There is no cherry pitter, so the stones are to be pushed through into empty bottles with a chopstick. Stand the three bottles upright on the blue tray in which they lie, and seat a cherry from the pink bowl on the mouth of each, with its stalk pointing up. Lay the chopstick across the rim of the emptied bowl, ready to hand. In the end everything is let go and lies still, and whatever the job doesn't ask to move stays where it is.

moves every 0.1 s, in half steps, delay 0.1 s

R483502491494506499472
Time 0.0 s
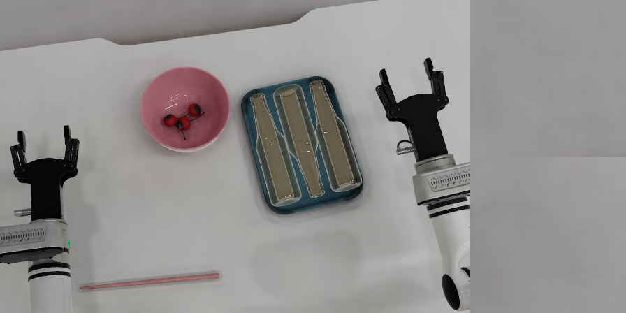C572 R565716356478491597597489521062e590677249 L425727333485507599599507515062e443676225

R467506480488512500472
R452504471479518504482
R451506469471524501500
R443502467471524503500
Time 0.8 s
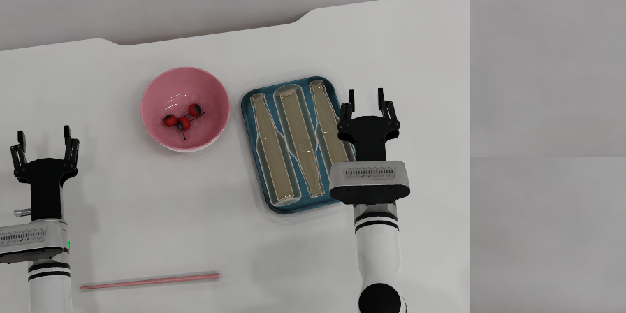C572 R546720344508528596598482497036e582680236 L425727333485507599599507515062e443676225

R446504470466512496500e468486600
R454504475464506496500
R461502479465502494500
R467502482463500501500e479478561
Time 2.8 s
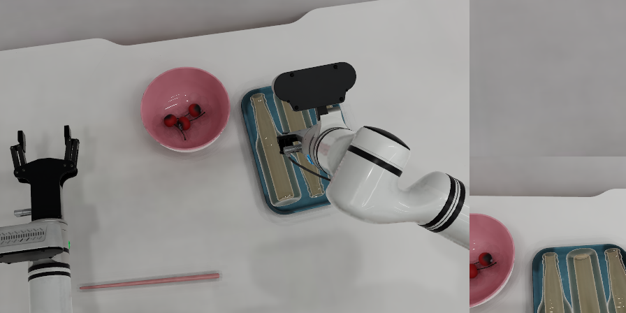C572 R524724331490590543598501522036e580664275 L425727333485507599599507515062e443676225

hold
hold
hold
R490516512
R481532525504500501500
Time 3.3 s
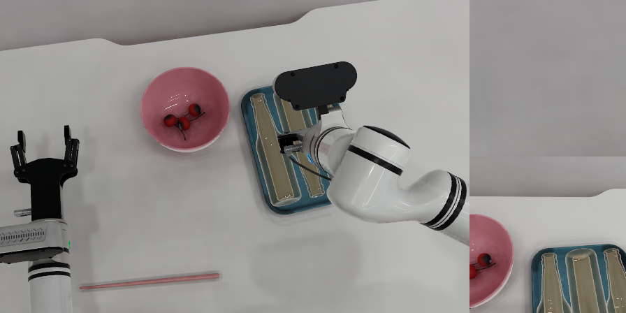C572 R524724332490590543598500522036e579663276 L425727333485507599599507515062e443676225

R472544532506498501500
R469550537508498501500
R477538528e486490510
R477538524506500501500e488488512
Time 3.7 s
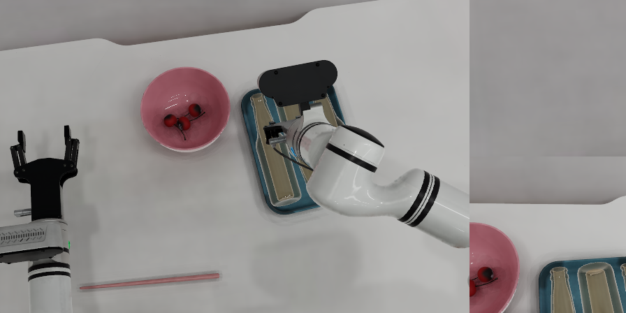C572 R519732338489588547597500523036e576664275 L425727333485507599599507515062e443676225

R476540534510498502500
R478542533510498502500
R477538528508500503500
R479532525508500503500
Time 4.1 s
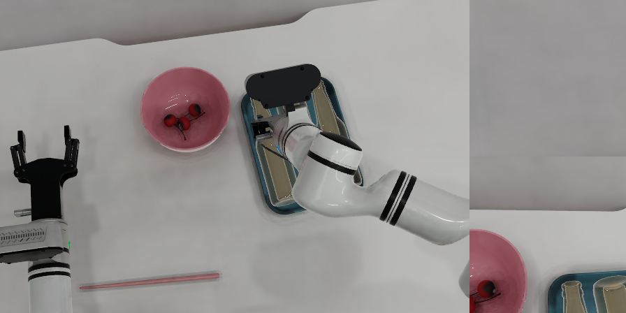C572 R515740345488584552597500523036e572663276 L425727333485507599599507515062e443676225

R482528521510500502500e479492504
R487526518510500502500e483492505
R491522519510496500500
R493520517510498502500
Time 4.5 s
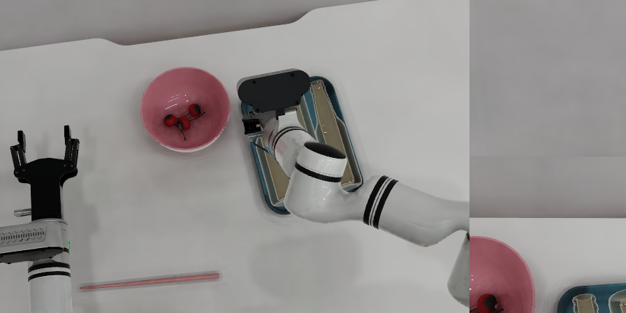C572 R512746350486580558597500523036e567662276 L425727333485507599599507515062e443676225

R489518514509500504500
R492518513506500501500
R494518511504498501500e479490506
R495510507e488488510
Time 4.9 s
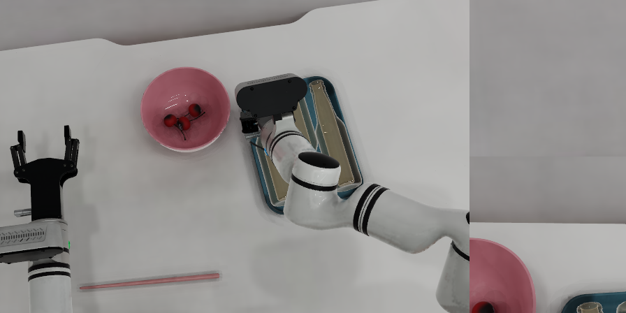C572 R510750353485577562597501523036e564663275 L425727333485507599599507515062e443676225

R500508510
R500508512
R499512508
R495512507
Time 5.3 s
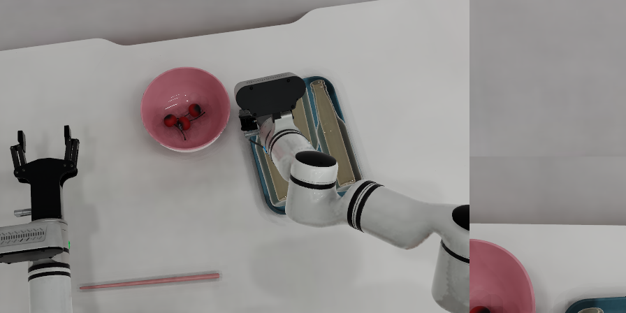C572 R510751355485576563597500524036e561661275 L425727333485507599599507515062e443676225

R497512508
R497510508
R497506506
R496502501
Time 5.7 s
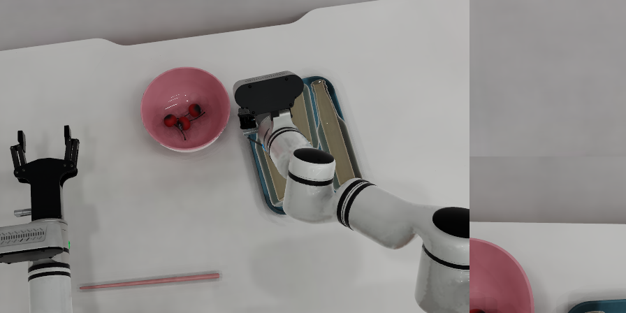C572 R510754356485576563597500524035e556660274 L425727333485507599599507515062e443676225

hold
hold
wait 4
R498500500500500500495
R498500500500500500495
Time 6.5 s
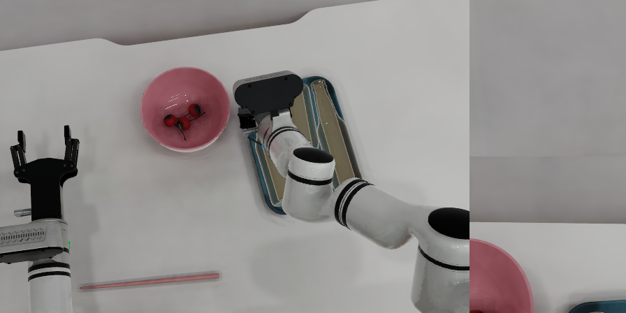C572 R510754357485576563597500524035e555660274 L425727333485507599599507515062e443676225

R498500500500500500492
R502500500500500500492
R504500501500500500492
R506500503500502500492
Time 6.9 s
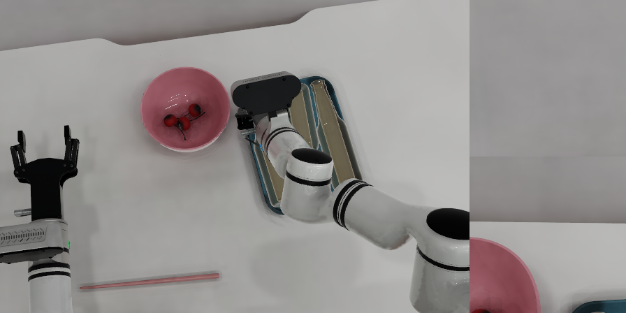C572 R509754356484577562597500524027e555660274 L425727333485507599599507515062e443676225

R504500503500502498495
R502500500500500500495
R498488502498498500506
R501474506
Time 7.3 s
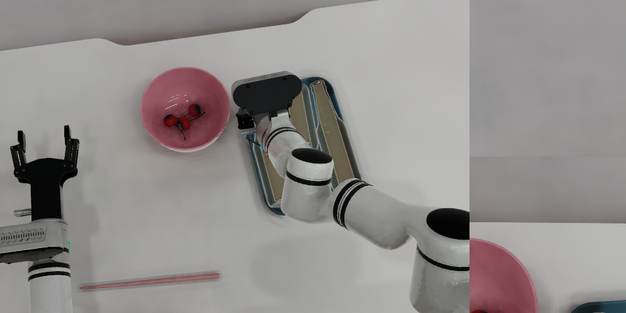C572 R509754356484577562597500524027e555659274 L425727333485507599599507515062e443676225

R500458510498502500500
R500452510496502499500
R501438508494502499500
R501428506494500499500
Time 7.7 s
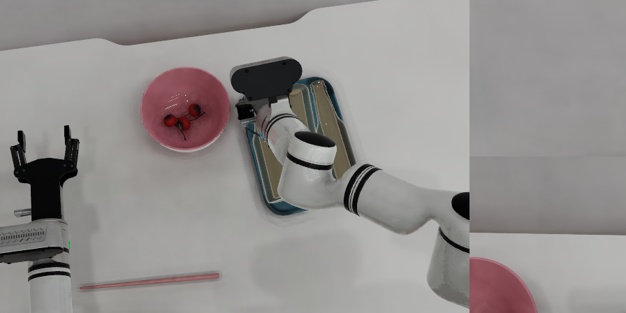C572 R509746357486579560597500524027e561657279 L425727333485507599599507515062e443676225

R500416502494500499500
R505414495492500499500e532454538
R504418489492500499500e528452536
R507424485492500497500
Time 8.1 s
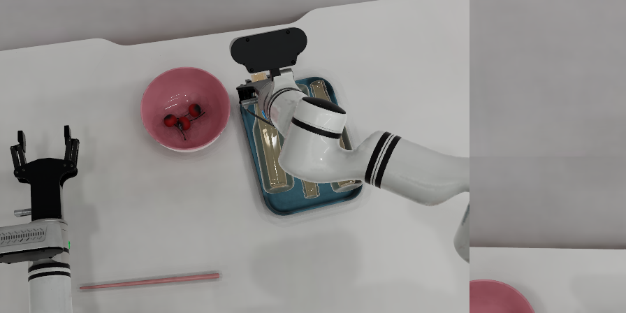C572 R510728356487583555597500524027e568650286 L425727333485507599599507515062e443676225

R506440481494500499500
R503448482496500499500
R504472491
R500488500
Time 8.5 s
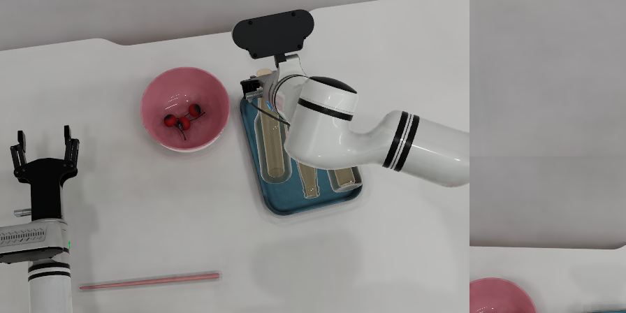C572 R511719352488585551597500524027e571645289 L425727333485507599599507515062e443676225

R500496502
hold
hold
hold
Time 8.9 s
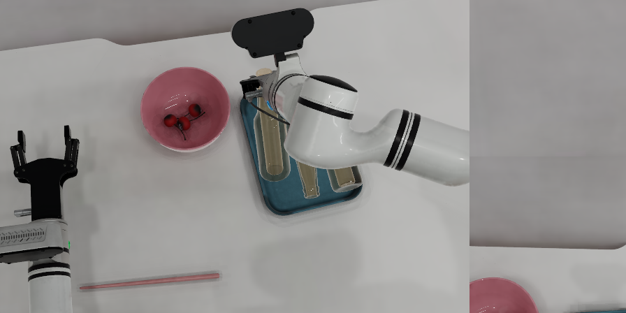C572 R511718352488585551597500524027e572645289 L425727333485507599599507515062e443676225

hold
R502492490508498503490
R502488478515496505490
R505488462522490504490
R506482456527488507490
R511482449529488507490
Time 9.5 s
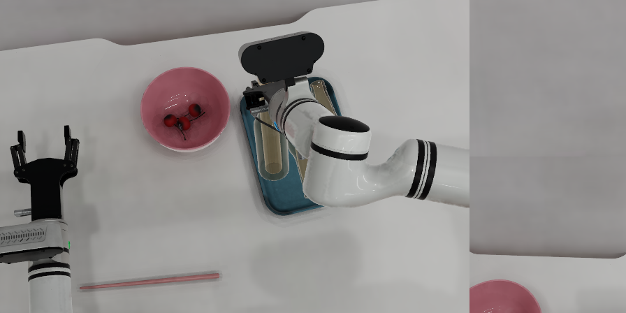C572 R511715347482577561596501527026e579649286 L425727333485507599599507515062e443676225

R512484445531488508490
R512488443531488510490
R514492448526490511490
R506498465517492507490
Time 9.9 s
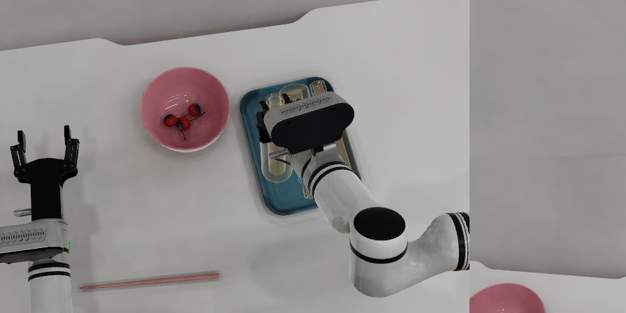C572 R515712336472558576594501534026e591658278 L425727333485507599599507515062e443676225

R505502472515494505490
R507500473515494505490
R508506469511494504490
R502502478509496504490
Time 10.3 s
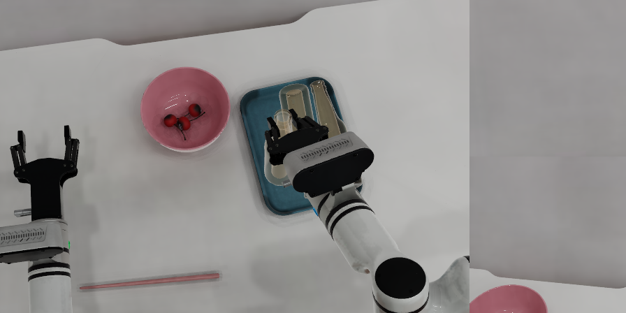C572 R517712332468550580593500537026e596663272 L425727333485507599599507515062e443676225

R504502487508498503490
R502504486508496503490
R503506484508496503490
R506506489506498501490
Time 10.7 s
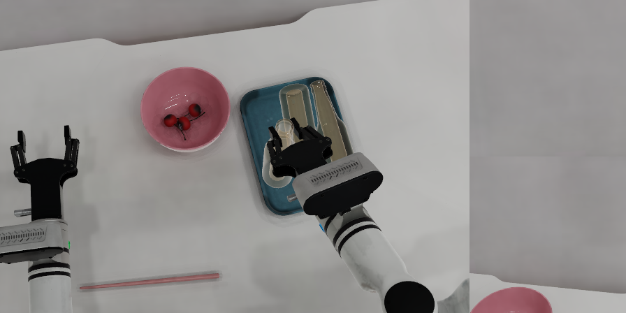C572 R517712329464544582592501539026e598665268 L425727333485507599599507515062e443676225

R503508492
R503510492504498501490
R501510492
R501510494
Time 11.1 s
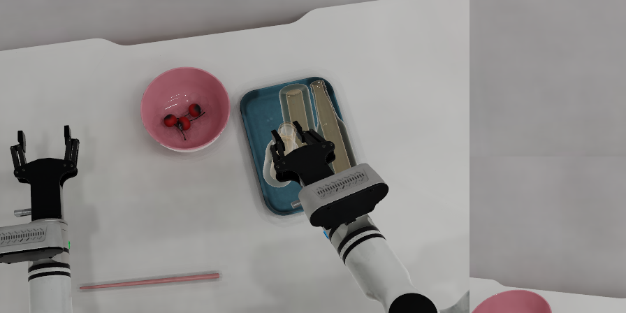C572 R518712328463540584591500540026e600666266 L425727333485507599599507515062e443676225

R501510496
R501508494
R501508494
R501510494
R501508496
R501508496
R501508496496500499514
R501508494496500499509
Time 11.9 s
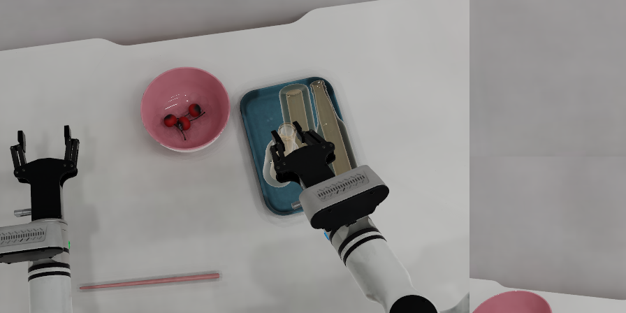C572 R518712328463540584592500540027e600666266 L425727333485507599599507515062e443676225

R508504477498500500506
R517496460
R530514448489500494500
R539524450479500490500
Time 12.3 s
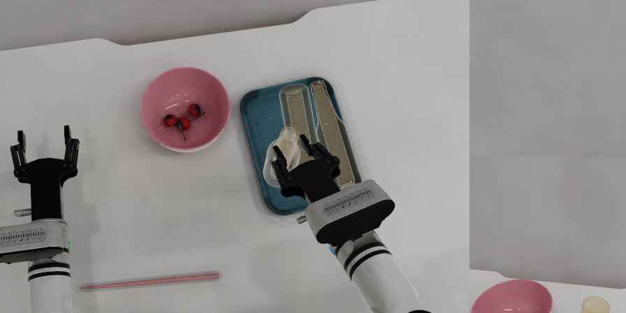C572 R520715322463544582591500541035e602666264 L425727333485507599599507515062e443676225

R538530460475500489500
R534532470472500487500
R528528481472500487500
R524522488472500489500
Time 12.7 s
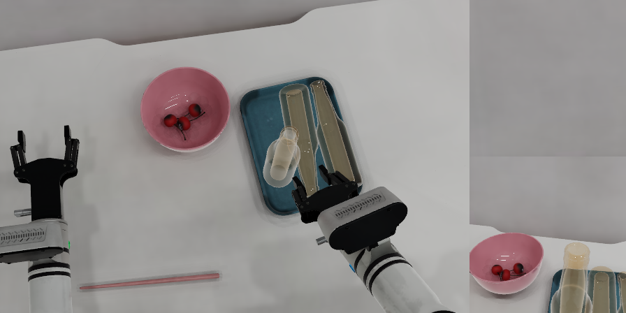C572 R528722313468562572591499541035e606663265 L425727333485507599599507515062e443676225

R522520490472500489500
R518516493474500489500
R513514494474498487500
R513512494472498487500
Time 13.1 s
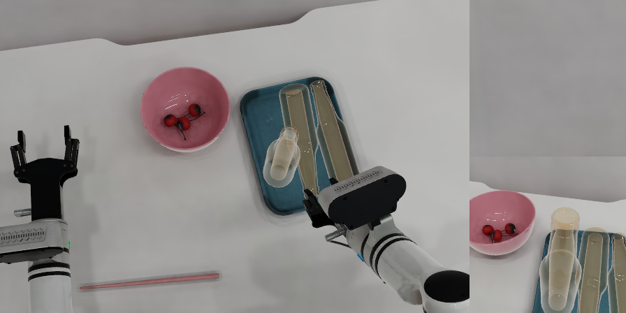C572 R532728310474578557591500542035e606657272 L425727333485507599599507515062e443676225

R513512498472500487500
R513512498474500487500
R506504503485500493500
R504502503487500496500
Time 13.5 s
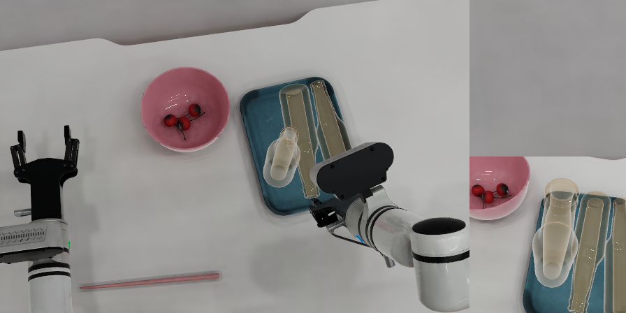C572 R535731308482590540591499542035e603649280 L425727333485507599599507515062e443676225

R507506497483500493500
R508506501483500493500
R506506501489500494500
R506506501492500497500
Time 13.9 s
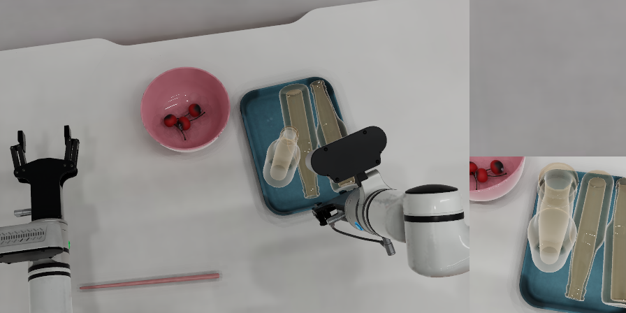C572 R537733307486595529590500543035e601645283 L425727333485507599599507515062e443676225

R505508497492498497500
R502504500
R499498504
R497496504
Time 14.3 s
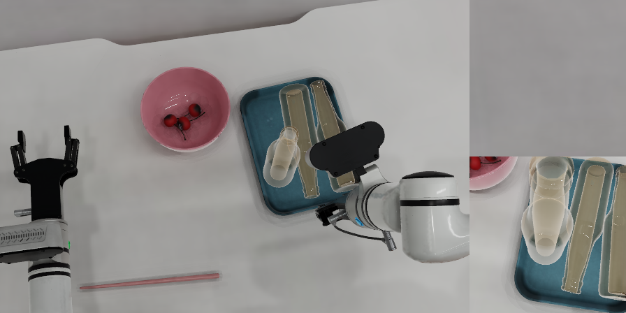C572 R538735306488596525590500543035e601645284 L425727333485507599599507515062e443676225

R498496502
R497496504
R497496504
R498496502
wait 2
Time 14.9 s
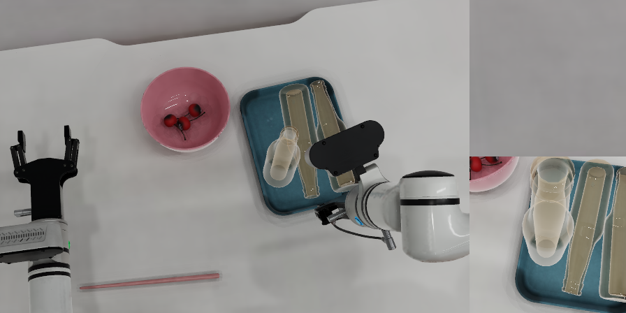C572 R538735307488596525590500543035e600645284 L425727333485507599599507515062e443676225

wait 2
R493514507502504500500
R484528511506508499500
R478536510510512500500
R478538510514516499500
R484536511514516499500
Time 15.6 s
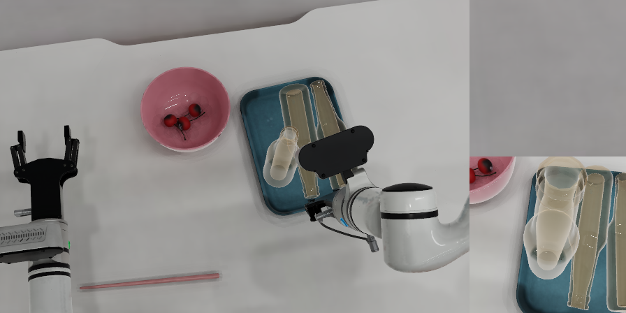C572 R534740310491594534594497534035e595651282 L425727333485507599599507515062e443676225

R486534508514516499500
R492528509516516501500
R491526504516516501500
R495526507516516501500
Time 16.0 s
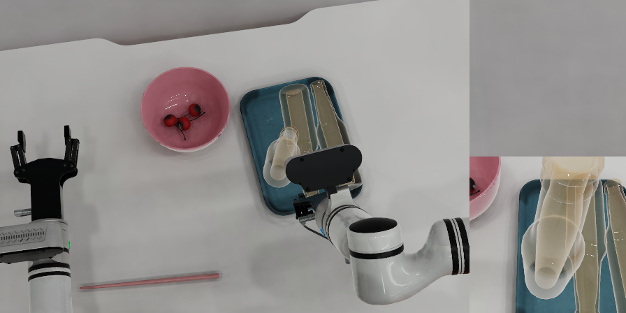C572 R532745313494590544597494524035e589658279 L425727333485507599599507515062e443676225

R495524505516514501500
R501522506510510500500
R499522506504504499500
R499520508
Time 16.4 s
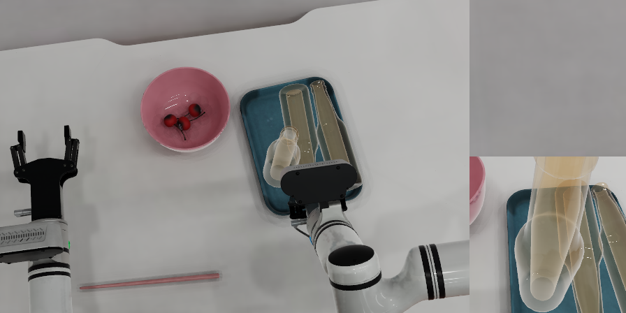C572 R531749315499585553599493514035e584664275 L425727333485507599599507515062e443676225

R497518504
R499516504
R499514504
R497514504
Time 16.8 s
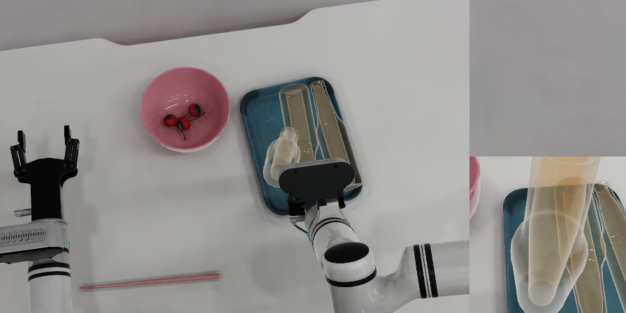C572 R531752317499585553599493514035e583664274 L425727333485507599599507515062e443676225

R497516504
R498510502
R498504500
R496502497e495494507
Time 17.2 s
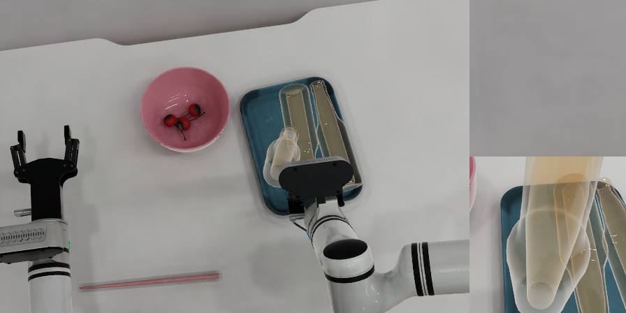C572 R531754318499585553599493514035e583664274 L425727333485507599599507515062e443676225

R496502497e495494507
hold
hold
hold
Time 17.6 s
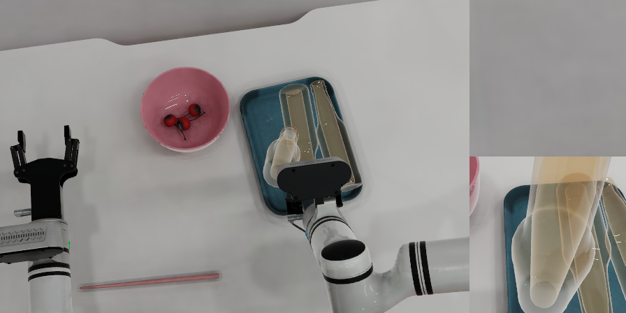C572 R531754318498585553599493514035e582664275 L425727333485507599599507515062e443676225

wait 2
R500502500500500500495
R500500500500500500495
R500500500500500500492
R500500500500500500492
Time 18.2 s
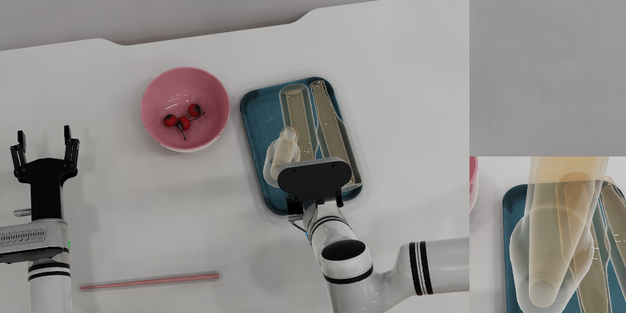C572 R531754318499585553599493514030e582664275 L425727333485507599599507515062e443676225

R500500500500500500492
R500500500500500500492
R500500500500500500495
R500500500500500500495
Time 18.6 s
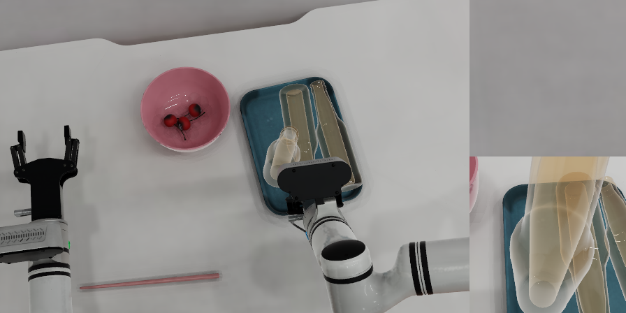C572 R531754318499585553599493514027e582664275 L425727333485507599599507515062e443676225

R502486498506498503506
R503472496509496506500
R507458497515494509500
R510448500519492509500
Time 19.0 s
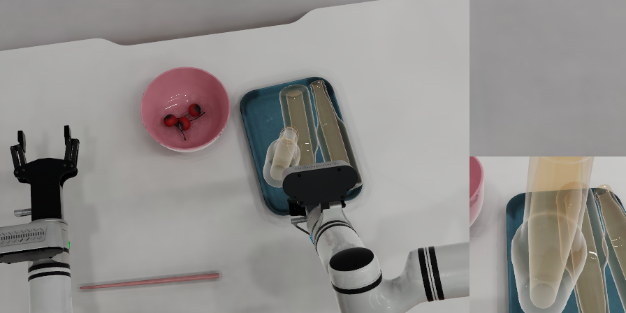C572 R531749317494581558599496516027e587663274 L425727333485507599599507515062e443676225

R516442503520486512500
R517438505522484514500
R520438512524482514500
R518438515523478516500
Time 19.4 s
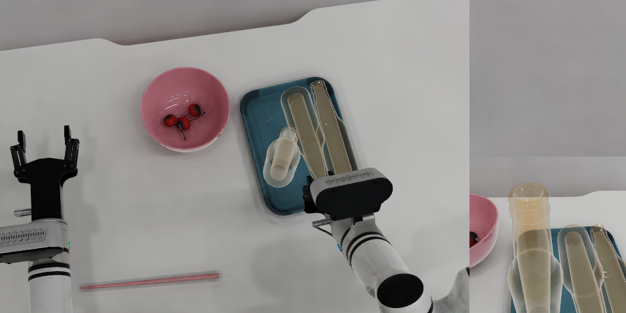C572 R534736319480570569596502526027e600660272 L425727333485507599599507515062e443676225

R516440523523480516500
R513440527523480516500
R505444529525484517500
R501450531526488515500
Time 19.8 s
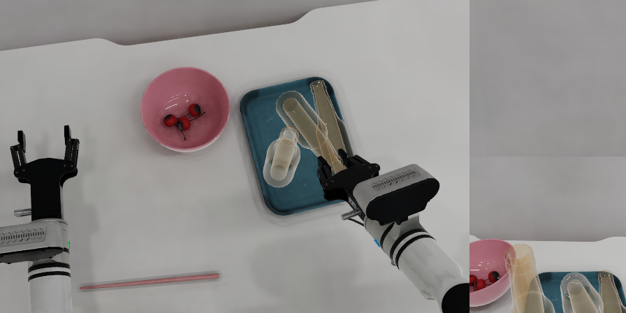C572 R536725324464555575592508538027e612654270 L425727333485507599599507515062e443676225

R493462525520494512500
R493468525519498509500
R495480515511500506500
R497492506
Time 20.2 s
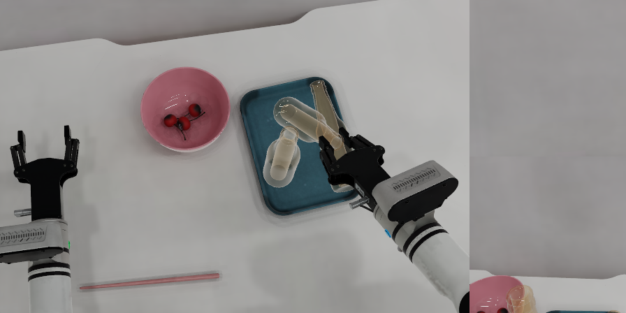C572 R536718329457542580590510543027e616653267 L425727333485507599599507515062e443676225

hold
hold
R492492511492500497490
R486488520483500491490
R476480530476500488490
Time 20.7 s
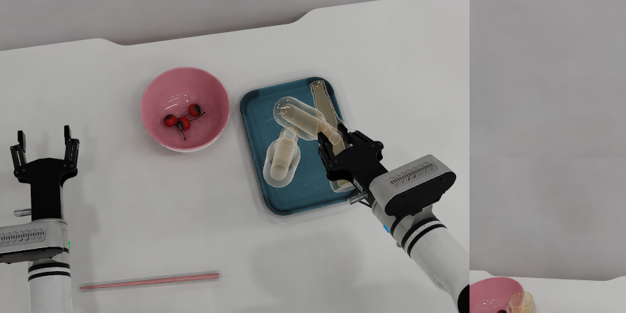C572 R535717330458545579590509543026e614651270 L425727333485507599599507515062e443676225

R472478533470500484490
R465476536469500482490
R460476540467500482490
R456480543466500484490
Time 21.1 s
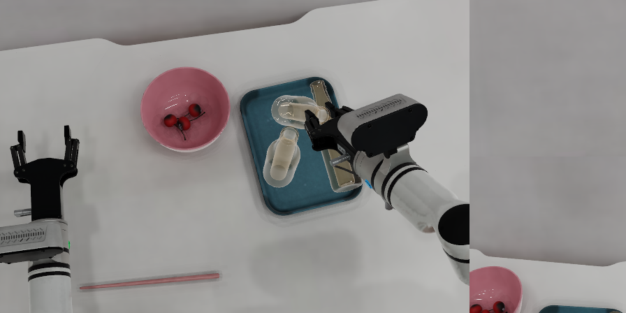C572 R529713337465566567591507541026e606634285 L425727333485507599599507515062e443676225

R458482541470500484490
R471488525481500493490
R475492524485500493490
R481502525486500489490
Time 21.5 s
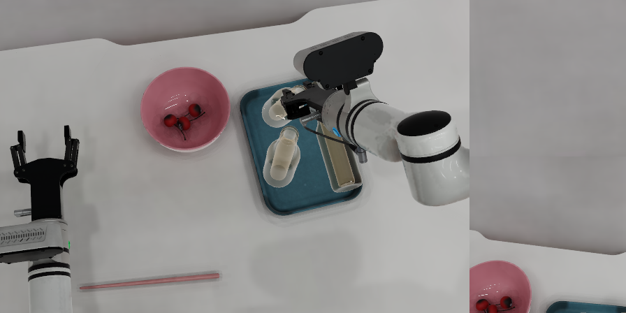C572 R522711344472580553591505541026e591617294 L425727333485507599599507515062e443676225

R477496526487502494490
R481500515489502496490
R485500514492502497490
R486504512492500497490
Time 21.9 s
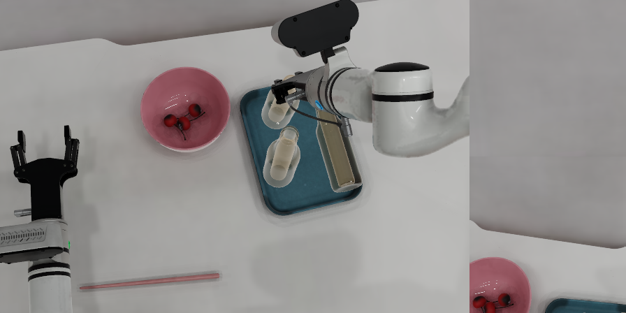C572 R519711347477586546592504540026e582612295 L425727333485507599599507515062e443676225

R488504510492502497490
R488506508492502497490
R491506503
R494510501
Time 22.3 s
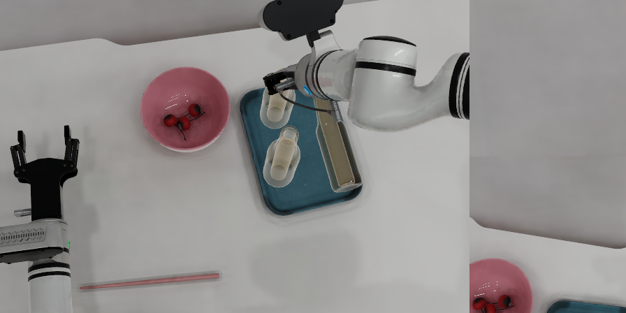C572 R517711350479588542592503540026e578612295 L425727333485507599599507515062e443676225

R492512499494500499490
R495512495
R497510491
R500510488
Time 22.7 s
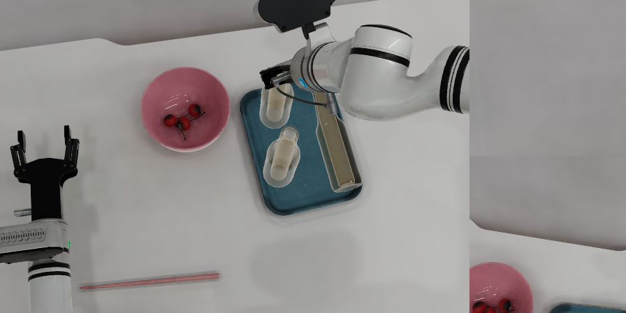C572 R516712352479589541592503540026e576613296 L425727333485507599599507515062e443676225

R500510488
R500510488
R500510488
R498510487
R498510487
R500510488498500500514
R500510488498500500509
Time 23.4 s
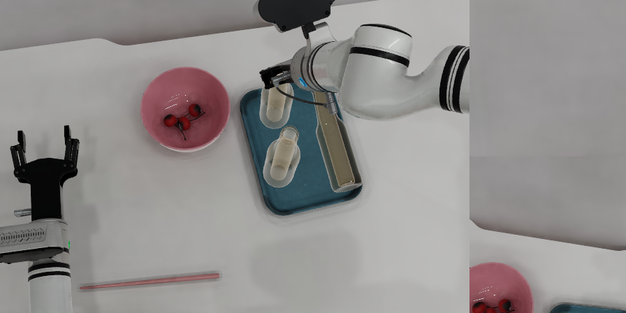C572 R516712352479589541592503539027e577613296 L425727333485507599599507515062e443676225

R512508470498500500506
R522500459
R547500464502500498500
R565500477505500497500
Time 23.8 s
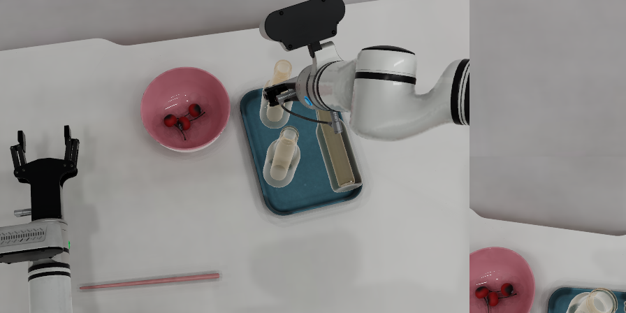C572 R520713344479589540592504539035e581612295 L425727333485507599599507515062e443676225

R559500488
R546520502504504499500
R542540516506506499500
R538554513507506497500
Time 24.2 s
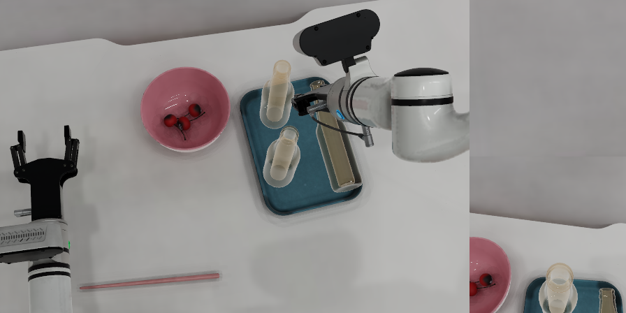C572 R530716344482588543593501537035e587612295 L425727333485507599599507515062e443676225

R523554508506504499500
R515548505506504499500
R513542504506506499500
R509536506506506499500
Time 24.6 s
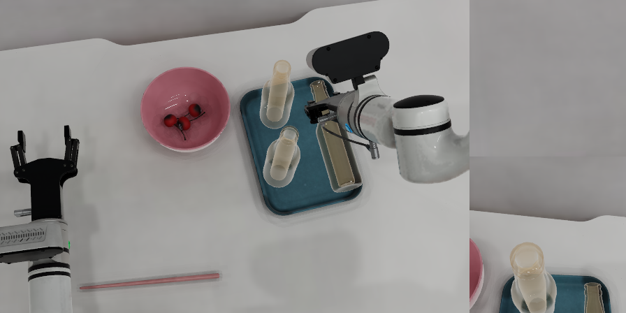C572 R535727345485586548595499532035e588622294 L425727333485507599599507515062e443676225

R509532506507504497500
R509526504509504497500
R508524503508506499500
R506524503506506499500
